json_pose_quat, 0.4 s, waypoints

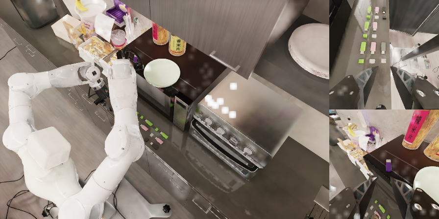R 590 194 333, 55 50 -66, 69 -73 2, 32. L 431 217 63, 2 -49 -87, -100 -3 0, 32. Camera 123 -486 1242, 37 35 -86, 69 -72 0
{"right": {"position": [0.590, 0.194, 0.333], "rotation": [0.143, -0.846, -0.341, -0.385], "gripper": 0.032}, "left": {"position": [0.431, 0.217, 0.063], "rotation": [0.178, 0.695, -0.672, 0.183], "gripper": 0.032}}

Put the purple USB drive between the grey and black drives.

{"right": {"position": [0.622, 0.202, 0.323], "rotation": [0.145, -0.849, -0.308, -0.403], "gripper": 0.033}, "left": {"position": [0.431, 0.216, 0.066], "rotation": [0.178, 0.696, -0.671, 0.184], "gripper": 0.033}}
